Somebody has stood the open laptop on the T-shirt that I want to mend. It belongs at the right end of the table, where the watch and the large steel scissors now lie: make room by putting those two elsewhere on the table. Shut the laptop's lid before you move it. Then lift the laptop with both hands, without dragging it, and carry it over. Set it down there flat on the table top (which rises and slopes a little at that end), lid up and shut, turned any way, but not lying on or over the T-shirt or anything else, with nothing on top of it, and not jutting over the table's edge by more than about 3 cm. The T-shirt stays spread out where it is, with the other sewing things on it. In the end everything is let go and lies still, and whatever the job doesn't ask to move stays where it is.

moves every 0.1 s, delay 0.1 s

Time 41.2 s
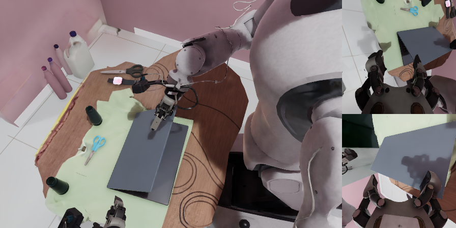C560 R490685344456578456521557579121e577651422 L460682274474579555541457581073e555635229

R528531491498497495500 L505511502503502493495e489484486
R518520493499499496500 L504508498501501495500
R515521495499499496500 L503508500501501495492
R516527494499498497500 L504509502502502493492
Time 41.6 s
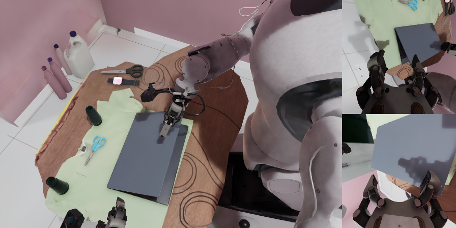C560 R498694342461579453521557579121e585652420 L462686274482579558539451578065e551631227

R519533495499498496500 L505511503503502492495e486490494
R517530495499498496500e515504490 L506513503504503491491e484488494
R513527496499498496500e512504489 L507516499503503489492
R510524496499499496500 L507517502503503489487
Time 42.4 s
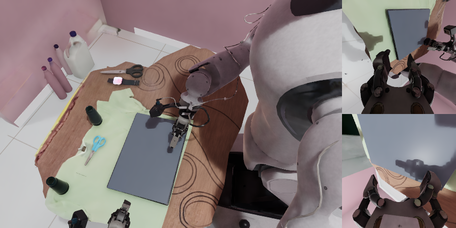C560 R505712340468581451522557579121e591654416 L468697277510573567529433569039e538629231

R503509498 L504510501502501493495
R502505499 L501504503502501497500
R501502499 Le495495498
R501496499 Le497492494
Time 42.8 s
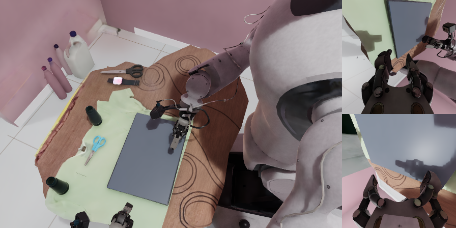C560 R506714340469581450522557579121e591654415 L469700278515571569525430566035e534628233

R501491499 L501501497
R500488499
R499493499
R499494500 Le496490493
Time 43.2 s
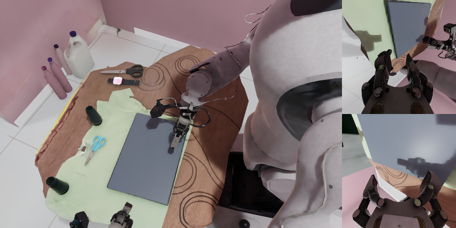C560 R506711340469581450522557579121e591654416 L469700277515571569526430567035e533626231

R500494500e503501496 Le495488492
R499493499e503501495 L501501497
R500492498
R500492498
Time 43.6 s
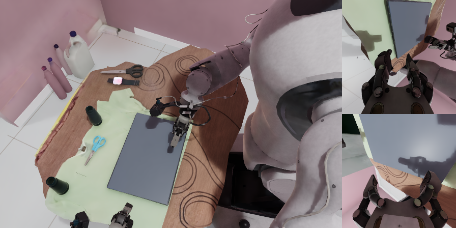C560 R506708340469581450522557579121e591654415 L469700277515571569526430567035e532624230

R500494499
R500497500 Le496490494
Le496491495
L500501498
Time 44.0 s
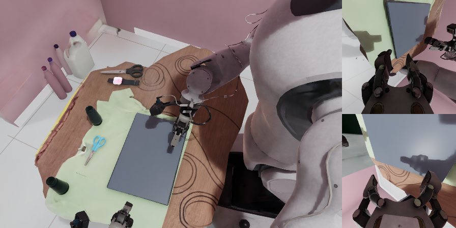C560 R506707339469581450522557579121e591654415 L469700277515571569526430567035e531623229

hold
hold
hold
hold
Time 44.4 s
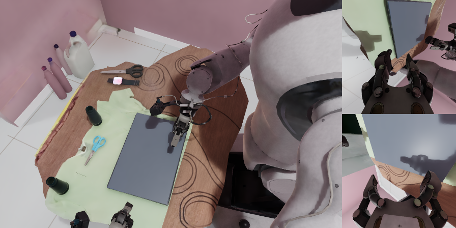C560 R506707339469581450522557579121e591654415 L469700278515571569526430567035e531622229

hold
hold
hold
R495502512498498499476 L502505505
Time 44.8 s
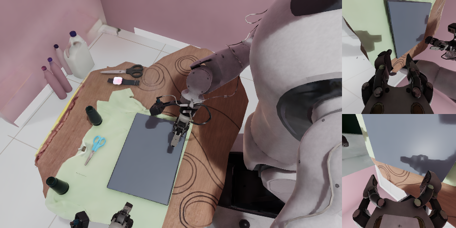C560 R506707339469581450522557579121e591654416 L469700278515571569526430567035e531623229

R490504524496497499476 L503510510
R485508536496497500460 L505515515
R486509536496496500461 L506517518
R487509535496497500472 L506517516
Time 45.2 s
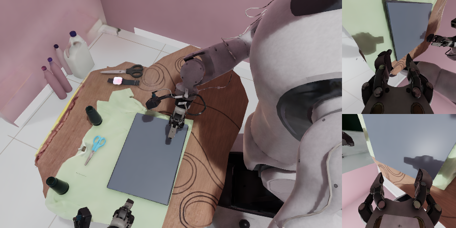C560 R502708350473577442517563576071e589652421 L470704283514571569526430567035e531624231

R487509533496497500474 L506516515e497503506
R489510530497497499482 L505515514e496502505
R489509526497498499490 L505512512
R491506521497498500500 L504510510
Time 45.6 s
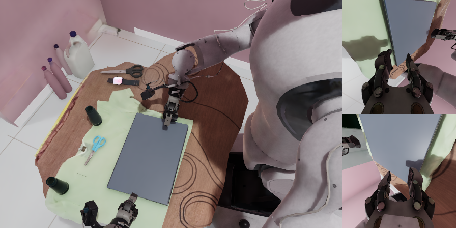C560 R498711361477573436513567573045e586650425 L471710288515571569526430567035e530626233

R495504514 L502507506
R496504511499499500490 L502505505
R496503509499499500490 L502505505
R496504510499499500493 L502505506
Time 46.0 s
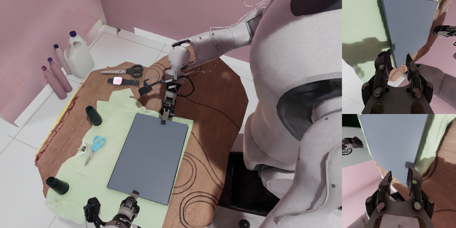C560 R496713366478572435512569572036e584649427 L472712290515571569526430567035e529627235

R497503507 L502504505
R497503507 L502504504
R497502506499500500500 L502504503
R498502506498499500500 L502504503
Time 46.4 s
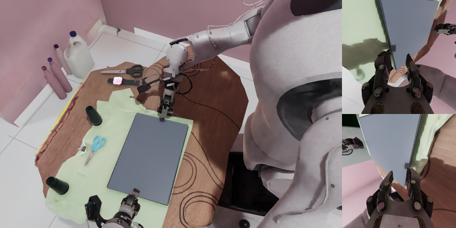C560 R495714368478571433511570571035e583649427 L472713291515571569526430567035e529627236

R498502506 L502504503
R498502505 L502503502
R499501502 L502502502
L501501501
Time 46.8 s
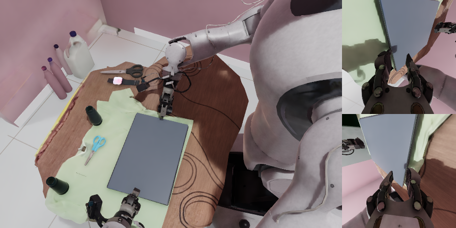C560 R494715370479571433510570570035e582649427 L472714292514571569526430567035e529628236

L502501501
L502501501
L501501501
hold
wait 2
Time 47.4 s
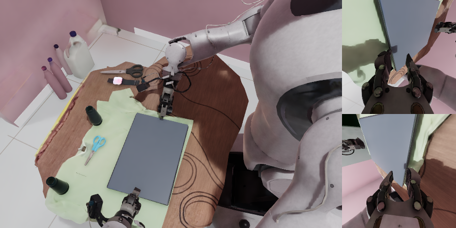C560 R494715370479571432510570570035e582649427 L473714292515571569526430567035e529628237

hold
R500504499 L501506502
R500508498 L501511504
R500510497 L500511505
R500506496 L499506503
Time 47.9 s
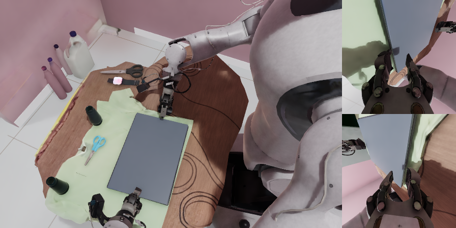C560 R494717370479571432511570570035e582649427 L473718293515571569526430567035e529629239

R499504497 L499505502
R499504497 L500505501
R500505496 L500506502
R500505496 L500506502
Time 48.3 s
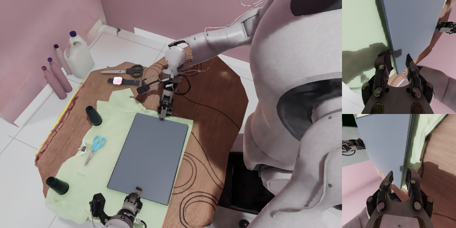C560 R494719369479571433511570570035e581649426 L473720294515571569526430567035e528630241

R499505496 L500506502
R499505496 L500505502
R500503497 L499503501
R500501498
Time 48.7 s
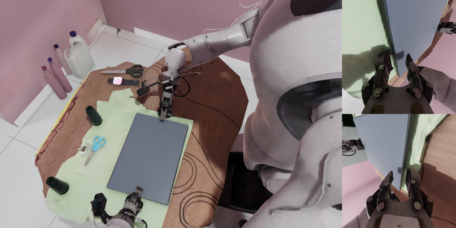C560 R494720368479571432511570570035e580650425 L473722295515571569526430567035e527631242

hold
hold
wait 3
R499500497 L501500502
R498500493 L502500506
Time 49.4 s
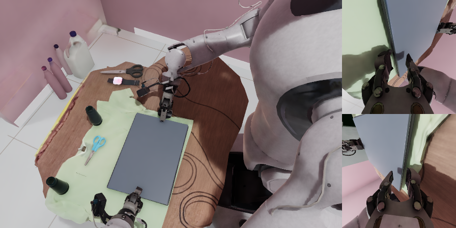C560 R494720368479571432510570570035e580650425 L473722295515571569526430567035e527631243

R498499490 L502499510
R499498489 L503499513
R499496490500500500495 L503497514501501500495
R500493488499500500495 L503495515502501500494
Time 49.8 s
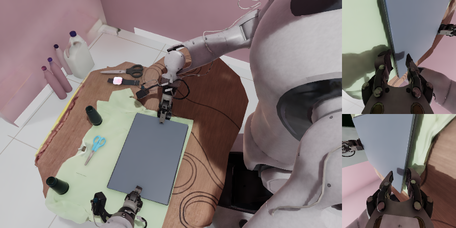C560 R493721366479572434512569572034e580650424 L473722295514573567525432569035e528631242

R500491488498500501484 L502493515502502500484
R501489488497499501486 L502492514503502500485
R501485488497498501480 L501488514504502500480
R498481488496498502485 L500484516505501501485
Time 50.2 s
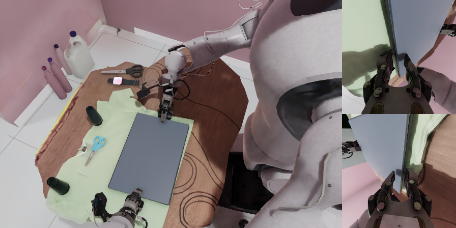C560 R494721368480574436514567573021e581650424 L474722294515574565524433570023e528630240

R497474487496498503489 L499478517505501501487
R497470486496499502490 L500474517505501501487
R497467485496499502490 L499470517505501501487
R497465485496498502490 L501468518504502501490
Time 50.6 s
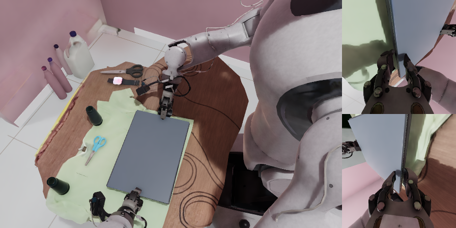C560 R494714368479574436514567573020e582649426 L473716294515574565524433571023e530628236

R498467485496498502490 L501469518505502501490
R498469485496498503490 L502471519505502501490
R498477485496498503490 L502480519505502500490
R499484485496498502490 L503487519505502500490
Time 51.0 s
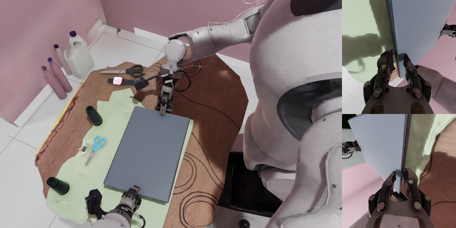C560 R493707368478574436514567573020e582649428 L473709294514575565524434571023e531626232

R499488485495498501490 L503491519506502500490
R499488485495498502490 L503491519506502500490
R499488485496498502490 L503491519505502500490
R499488485496498502490 L502491519505501500490
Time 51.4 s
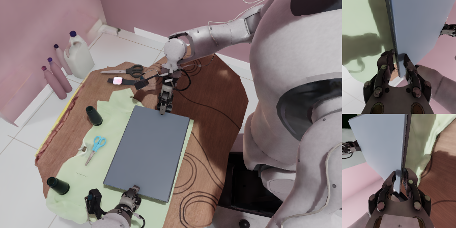C560 R494707368479574436514567573020e582648428 L473708294514575565524434571022e531625232

R499488485496498502490 L502491519505501500490
R499489485496498502490 L503491519505502500490
R499489485496498502490 L503491519505502501490
R499488485496498502490 L502491519505502501490
R499488485496498502490 L502491519505502500490
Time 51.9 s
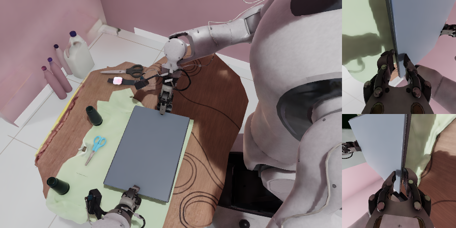C560 R494707368479574436514567573020e582648428 L473708294514575565524434571022e531625232

R499489485496498502490 L502491519505502500490
R499489485496498502490 L502491519505502500490
R499489485496498502490 L502491519505502500490
R499489485496498502490 L502491519505502500490
R499489485496498502490 L502492519506501500490
R499489485496498502490 L502492519506501501490
R499489485496498502490 L503492519505502500490
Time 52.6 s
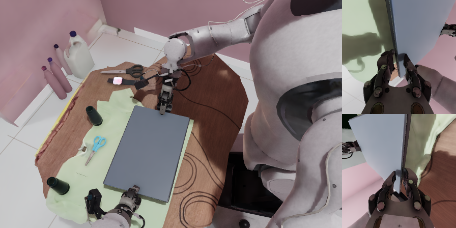C560 R494707368479574436514567573020e582648428 L473709294514575565524434571022e531625232

R499489485496498502490 L502491519505502500490
R499489485496498502490 L502490519505502501490
R499489485496498502490 L502491519505502501490
R499489485496498502490 L502491519505502500490
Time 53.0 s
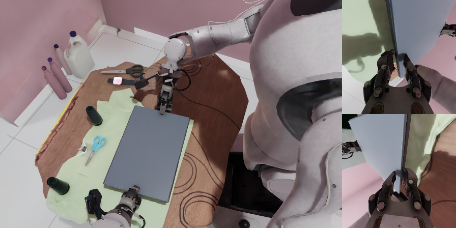C560 R494707368479574436514567573020e582648428 L473708294514575565524434571022e531625232

R499489485496498502490 L502491519505502500490
R499489485496498502490 L502491519505502500490
R499489485496498502490 L502491519505501500490
R499489485496498502490 L502491519505501500490
R506487498496498502490 L509490532505502501490
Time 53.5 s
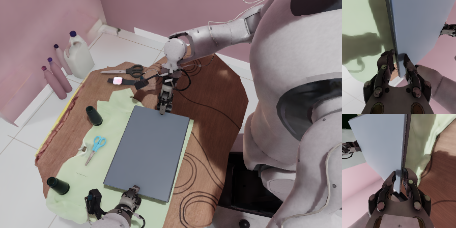C560 R494707368479574436514567573020e584648429 L473708294515575565524434571022e532626232

R513486510496498503490 L515489546506503501490
R518486517496498503490 L520488552506504501490
R519487517496499502490 L522488553505503501490
R516488513497499502490 L520488549506503501490
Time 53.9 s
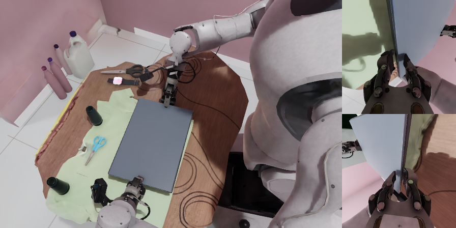C560 R499706378477573436514567573020e590645434 L477708305513575565525434571022e533627232

R516488513497498502490 L521488549506504501490
R518488516496498503490 L522488552506504501490
R516488515496499503490 L521487550506504501490
R516489514497499502490 L522487549506504500490
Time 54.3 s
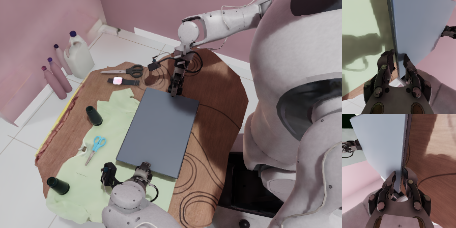C560 R506705390476573436514567573019e597640440 L483707317513575565527434571022e534629234

R517489516497499502490 L523486551506504500490e505515515
R515489514497499503490e514483515 L523486549506504500490e506515515
R515490514496499503490e514481515 L523486549506503500490
R516489517496498503490 L524485551506504501490
